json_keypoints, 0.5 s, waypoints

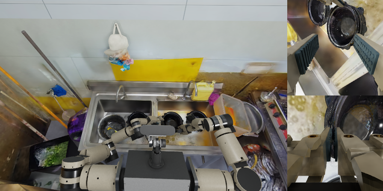R 459 -232 -111, 30 26 -92, 85 35 38, 3. L 452 -57 76, 35 -60 -72, -36 62 -69, 50. Camera -103 46 1269, 56 3 -83, 4 -100 -1
{"right": {"points": [422.1, -263.0, -1.1, 448.8, -235.7, -115.5, 468.4, -227.6, -106.7]}, "left": {"points": [409.9, 14.6, 162.5, 439.0, -35.5, 51.8, 464.2, -79.0, 99.9]}}

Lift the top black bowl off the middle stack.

{"right": {"points": [438.0, -260.0, 31.7, 451.3, -238.5, -86.0, 469.1, -230.8, -80.9]}, "left": {"points": [409.9, 14.5, 162.4, 438.9, -35.4, 51.6, 464.3, -79.1, 100.0]}}
